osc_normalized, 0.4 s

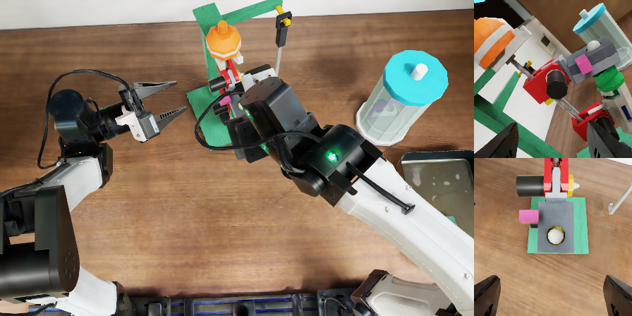R 308 -31 283, 66 25 -71, 37 -93 1, 73. L 378 112 246, 35 -94 1, -67 -26 -69, 49. Camera -1 5 890, 36 0 -93, -4 -100 -1

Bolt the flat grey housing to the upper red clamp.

[-0.028, -0.019, 0.011, -0.009, 0.012, -0.011, -0.54, 0.000, 0.000, 0.000, 0.000, 0.000, 0.000, -0.06]
